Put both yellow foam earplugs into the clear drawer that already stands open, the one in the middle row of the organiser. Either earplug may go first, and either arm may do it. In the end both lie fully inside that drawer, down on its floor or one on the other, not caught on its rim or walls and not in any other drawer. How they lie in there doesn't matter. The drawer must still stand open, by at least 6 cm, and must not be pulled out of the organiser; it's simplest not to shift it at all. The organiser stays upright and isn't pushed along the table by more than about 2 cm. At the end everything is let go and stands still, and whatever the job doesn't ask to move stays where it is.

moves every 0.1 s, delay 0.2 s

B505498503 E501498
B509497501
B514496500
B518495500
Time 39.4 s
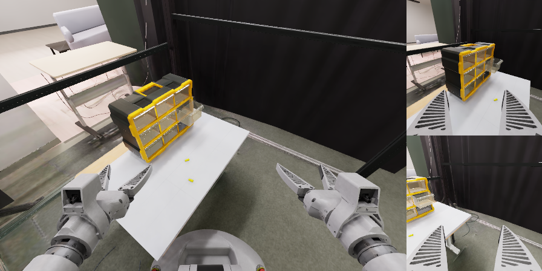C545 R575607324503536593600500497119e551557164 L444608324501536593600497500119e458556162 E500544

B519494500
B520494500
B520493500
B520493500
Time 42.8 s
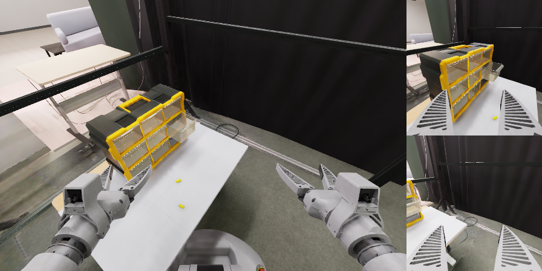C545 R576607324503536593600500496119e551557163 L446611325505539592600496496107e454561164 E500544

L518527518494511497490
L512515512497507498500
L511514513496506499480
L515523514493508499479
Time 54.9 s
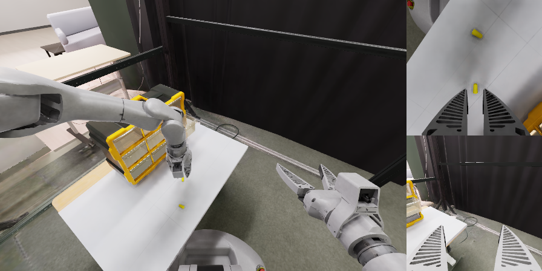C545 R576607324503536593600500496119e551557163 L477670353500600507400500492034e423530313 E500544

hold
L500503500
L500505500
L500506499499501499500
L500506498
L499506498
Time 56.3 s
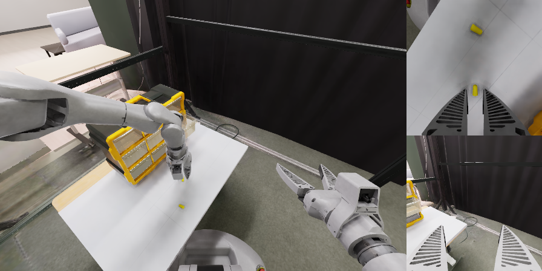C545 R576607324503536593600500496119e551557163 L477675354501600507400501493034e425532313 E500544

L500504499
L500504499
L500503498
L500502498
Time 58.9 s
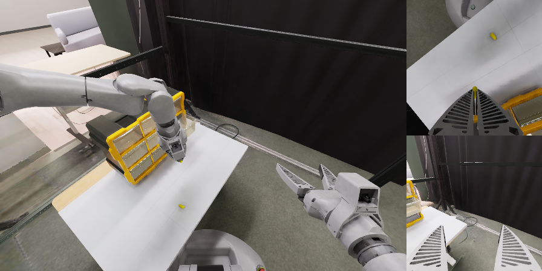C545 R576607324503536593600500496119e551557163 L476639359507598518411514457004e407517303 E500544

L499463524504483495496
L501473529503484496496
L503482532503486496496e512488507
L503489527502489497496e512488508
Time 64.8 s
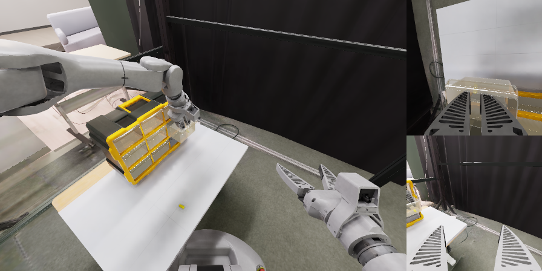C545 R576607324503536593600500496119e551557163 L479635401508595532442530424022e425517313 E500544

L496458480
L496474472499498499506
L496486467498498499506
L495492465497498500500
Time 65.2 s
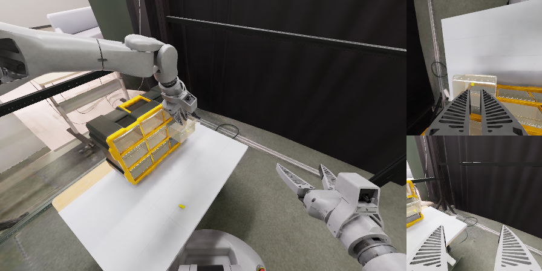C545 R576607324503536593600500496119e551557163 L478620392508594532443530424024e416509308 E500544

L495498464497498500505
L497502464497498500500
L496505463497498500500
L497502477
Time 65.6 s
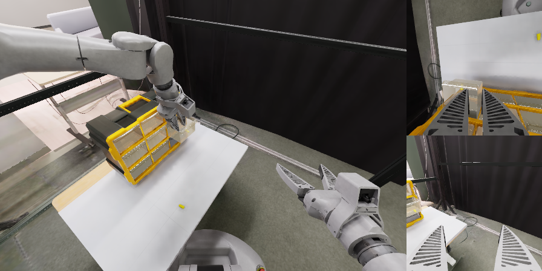C545 R576607324503536593600500496119e551557163 L476619378507596528444527422030e410507304 E500544

L498506478497498500500
L499511471497498500500e498495497
L499514464496499500500e497496496
L500503482
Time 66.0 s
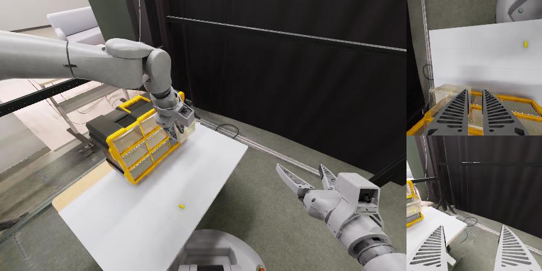C545 R576607324503536593600500496119e551557163 L475624366506597525445524420030e407507302 E500544

L501508482498498500500
L501516474497498500500
L502521468496498500500
L501513480
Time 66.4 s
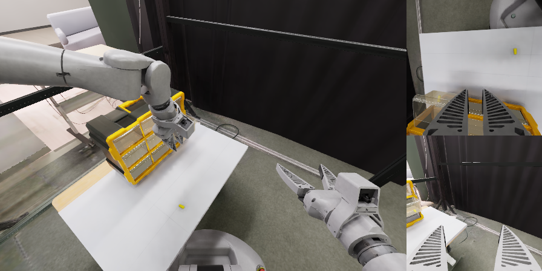C545 R576607324503536593600500496119e551557163 L475627357505597522446521419030e406507301 E500544

L501516481498499500500
L502522476497499501500
L502525471496498501500
L503515483
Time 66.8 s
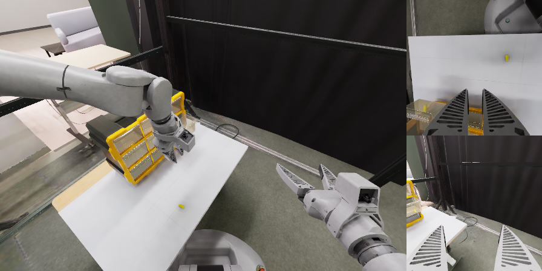C545 R576607324503536593600500496119e551557163 L476635348504598518447518417030e406511302 E500544

L502517481498499500500
L503522476497499500500
L503527471496499501500
L502517482497499501500
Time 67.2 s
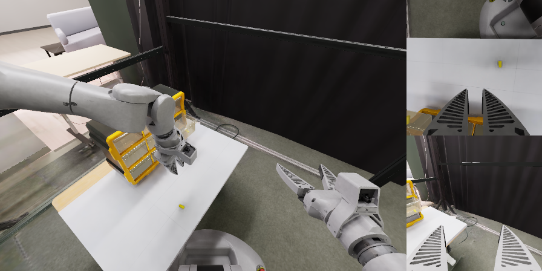C545 R576607324503536593600500496119e551557163 L477643340504599516449515416030e407516303 E500544

L502517481497499500500
L502522477496498500500
L502527470494498501500
L502517480496498501500
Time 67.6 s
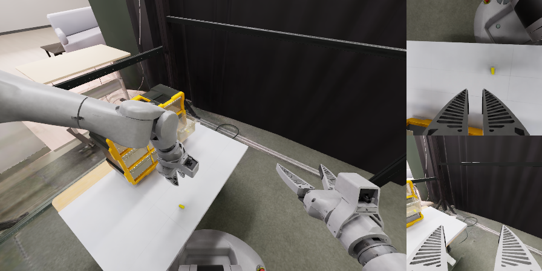C545 R576607324503536593600500496119e551557163 L477651332503599512450512414030e409521305 E500544

L501518485497498501500
L501522485496498501500
L501523484496498501500
L501517488497498500500
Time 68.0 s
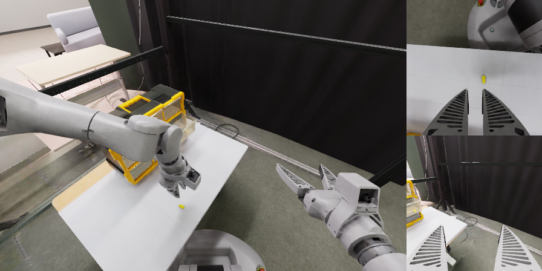C545 R576607324503536593600500496119e551557163 L478658325502600507451507413030e411526306 E500544

L500515492497498500500
L500513496
L501511497
L501509497498499500500
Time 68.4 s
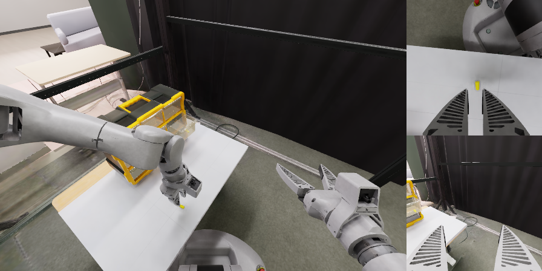C545 R576607324503536593600500496119e551557163 L478665321501600503453503412030e413531307 E500544

L500505498
L500504498
L500504498
L501505499
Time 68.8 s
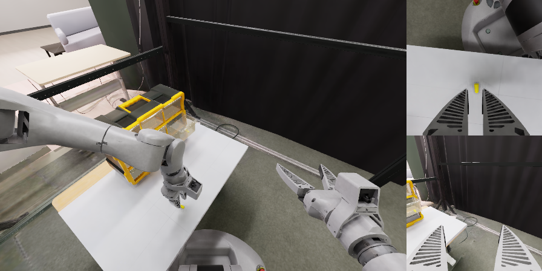C545 R576607324503536593600500496119e551557163 L478668321501600502453502412030e414533307 E500544

L501505500
L500505500
L500505500
L500503500
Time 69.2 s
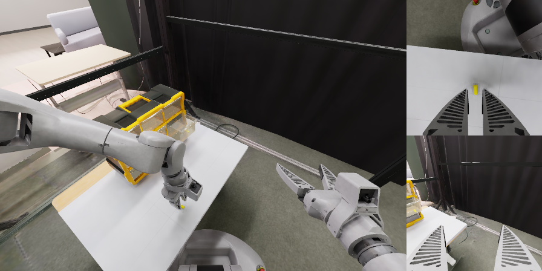C545 R576607324503536593600500496119e551557163 L479670320501600502453502412030e414534308 E500544

hold
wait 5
L500502500499499500500
L499504499498498500500
L500504499
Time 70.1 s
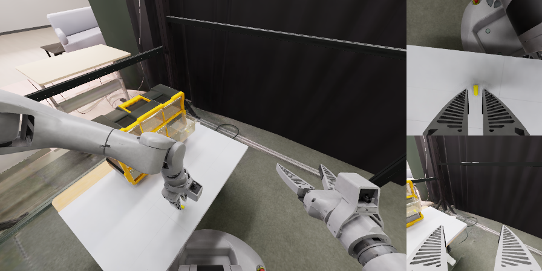C545 R576607324503536593600500496119e551557163 L478671320501600502453502412030e414535308 E500544

L500504498
L501504498
L501505499499499500500
L501505500
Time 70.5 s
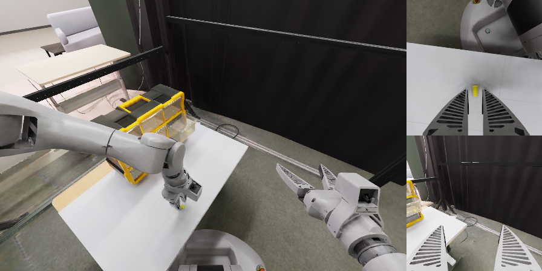C545 R576607324503536593600500496119e551557163 L478673320501600500455500411030e415536308 E500544

L501504500
L501504499
L501505499
L501504500
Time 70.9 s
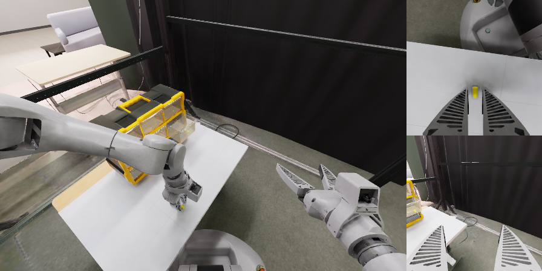C545 R576607324503536593600500496119e551557163 L478675320501600500455500410030e415538308 E500544

L501503500
L501503500
L500502500
L500500500
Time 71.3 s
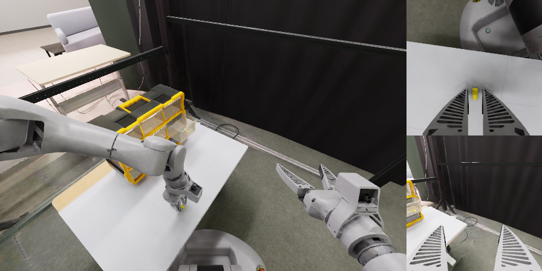C545 R576607324503536593600500496119e551557163 L478676320501600499456500410030e416538308 E500544

hold
L500499500
L500498500
L500497500
L500498500
L500498500500500500469
L500499500500500500469
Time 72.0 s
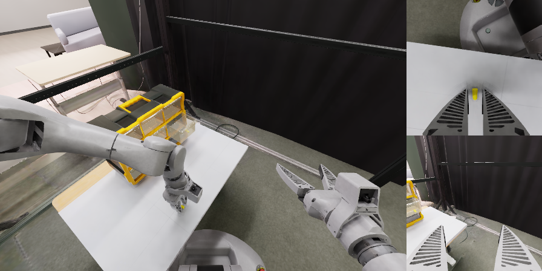C545 R576607324503536593600500496119e551557163 L478676320501600499455500410030e416539308 E500544

L500499500500500500489
hold
hold
hold
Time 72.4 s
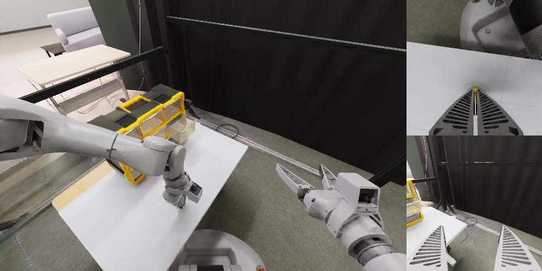C545 R576607324503536593600500496119e551557163 L478676320501600499455500410003e416538308 E500544

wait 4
L500500500500500500522
L500500500500500500522
L500500500500500500516
hold
hold
hold
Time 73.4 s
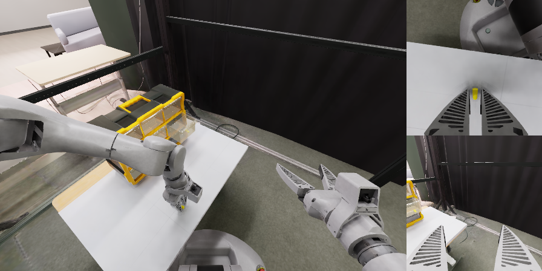C545 R576607324503536593600500496119e551557163 L478676320501600499455500410024e416538308 E500544

hold
hold
L500501500
L500502500
L500502500
L500502500
L500502500
L500502500
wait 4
L500501500
hold
L500500500
hold
L500499500
L500498499
L499497499
L499498500
L499499500500500500475
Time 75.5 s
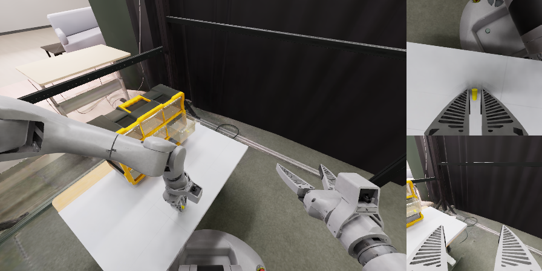C545 R576607324503536593600500496119e551557163 L478676320501600499455500411024e415539308 E500544

L499499500500500500475
L500499500500500500494
hold
hold
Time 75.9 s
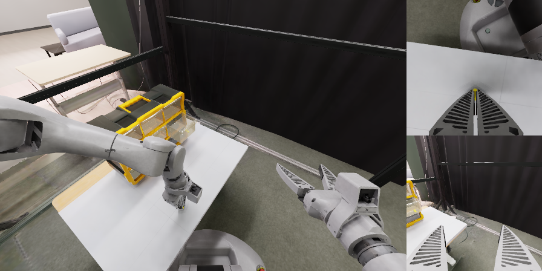C545 R576607324503536593600500496119e551557163 L478676320501600499456500410003e415538308 E500544

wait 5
L499491501
L499483502
L498468512502501500497
L498456519504502500497
L498452527505502500497
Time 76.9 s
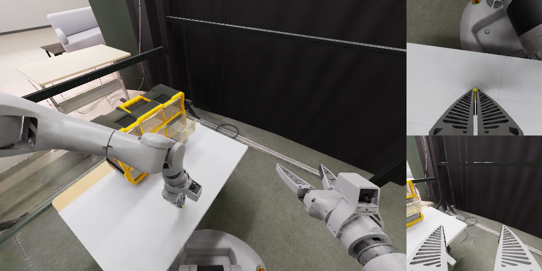C545 R576607324503536593600500496119e551557163 L478669321501600500454500411003e414533307 E500544

L497453532505502500497
L497454535505502500497
L497455536505502500497
L498458539505503500497e494475494
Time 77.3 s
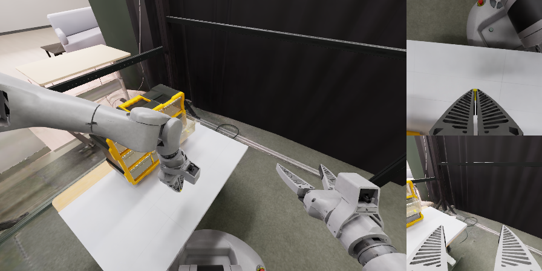C545 R576607324503536593600500496119e551557163 L476651332500600506452505413003e411521306 E500544

L498460542505503500497
L498464544505502500497
L499466546505502500497
L500474543505502500497
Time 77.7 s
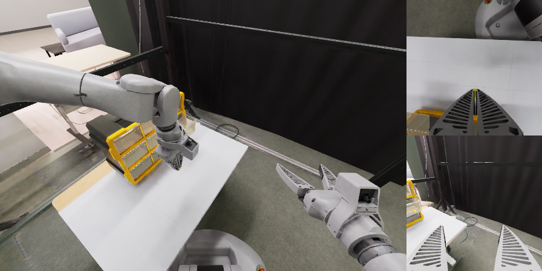C545 R576607324503536593600500496119e551557163 L476635347501599512448511415003e410512305 E500544

L501481539504502499497
L502484535503502500497e512484504
L502487535503502500497e516484506
L505487538503502500497
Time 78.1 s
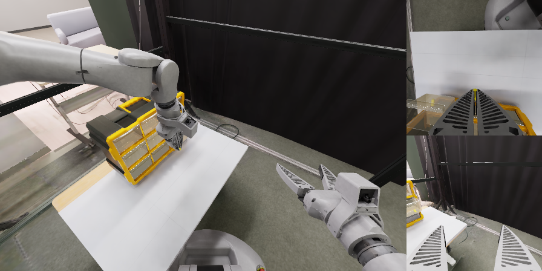C545 R576607324503536593600500496119e551557163 L475627363501599517446515417003e412507305 E500544

L505489536503501500497
L505490531502501499497
L503490526502501499497
L502492520e512492504
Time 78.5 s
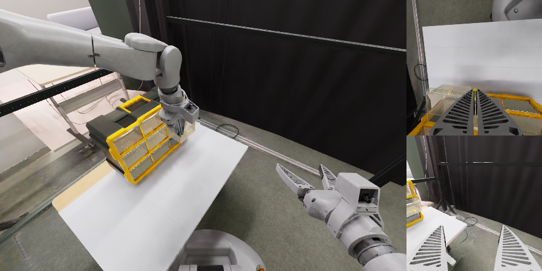C545 R576607324503536593600500496119e551557163 L477622377502598521444519419003e418503308 E500544

L502494516501501500497e513491503
L503492516
L502494511
L502493511501501500497
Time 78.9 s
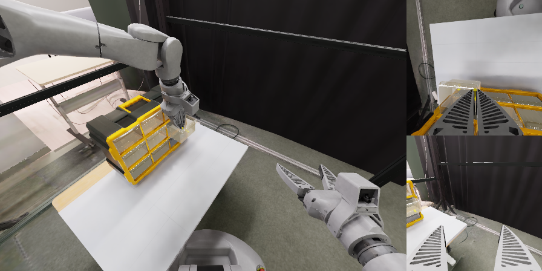C545 R576607324503536593600500496119e551557163 L477619384502597523443520420003e422501309 E500544

L502489514
L502491510
L501496504e504494500
Le503495499
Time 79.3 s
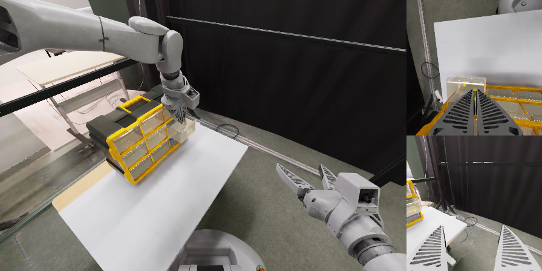C545 R576607324503536593600500496119e551557163 L477616389502597524442521421003e424500309 E500544

L502499502
L502500501
hold
hold
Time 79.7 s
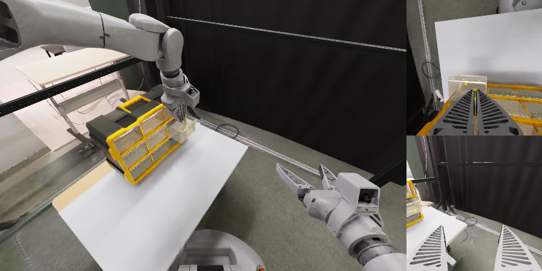C545 R576607324503536593600500496119e551557163 L477615389501597524442520421003e424499309 E500544

hold
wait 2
L500501506
L501502513
L502514518500500499497
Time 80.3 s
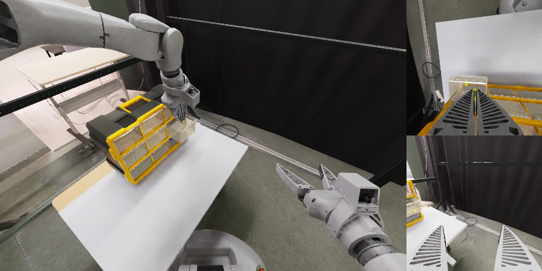C545 R576607324503536593600500496119e551557163 L478616390502597524443521421003e426500310 E500544

L502524520
L501522515
L502525511
L502528509
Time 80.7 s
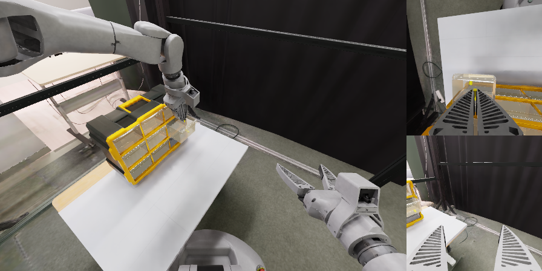C545 R576607324503536593600500496119e551557163 L478622397503597524443521420003e430505313 E500544

L501529506
L499523505
L499519504
L499516504
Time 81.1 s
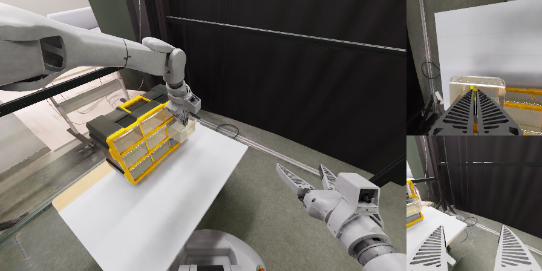C545 R576607324503536593600500496119e551557163 L479632400503597524443522421003e434511315 E500544

L499513503
L499510503
L498507502
L498506502
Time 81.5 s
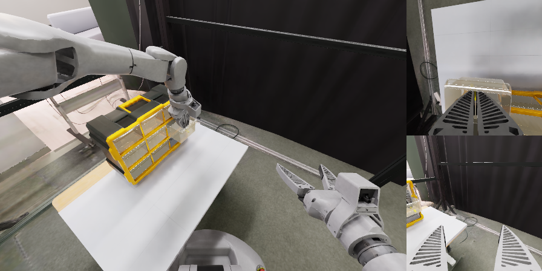C545 R576607324503536593600500496119e551557163 L479637401503597524443521421003e437514316 E500544

L498505502
L499506502
L498505502
L498505502501501501520
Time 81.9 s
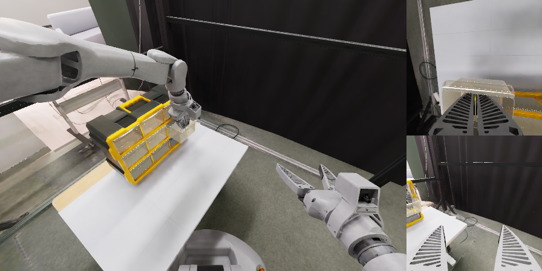C545 R576607324503536593600500496119e551557163 L479639401503597524443521421003e438516317 E500544

L498505503501501501520
L499504502501501500514
L499502501
L498501500
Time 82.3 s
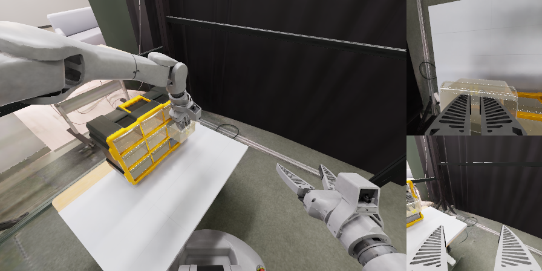C545 R576607324503536593600500496119e551557163 L480641402504597525443522421021e438517317 E500544

hold
L498500500
hold
hold
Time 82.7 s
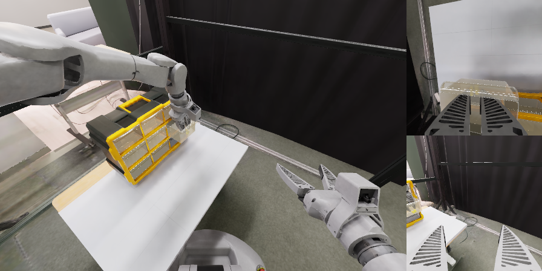C545 R576607324503536593600500496119e551557163 L479641402504597525442522421021e438517317 E500544

hold
hold
L499491499
L499482496
L498465492
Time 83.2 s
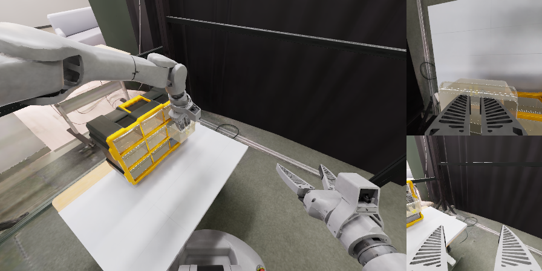C545 R576607324503536593600500496119e551557163 L479640402504597525442522422021e436515316 E500544

L498451489
L502444486500499500509
L506444483500499500509
L513448478500500499525
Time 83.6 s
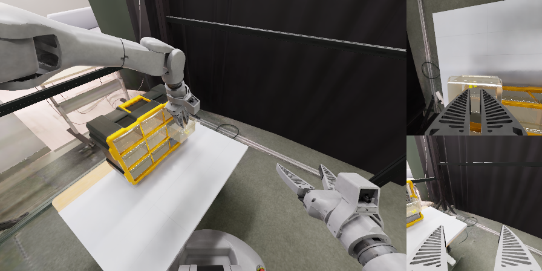C545 R576607324503536593600500496119e551557163 L478624397503597525442522422025e431506313 E500544

L517451475500500499522
L515464480500500499521
L512476486500500500512
L506489491499499500506
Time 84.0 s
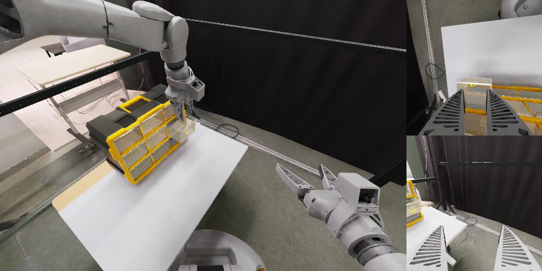C545 R576607324503536593600500496119e551557163 L484606388503597525442522422054e427495309 E500544

L504495496e503492498
L502499497e503494498
L502497500
L502498500
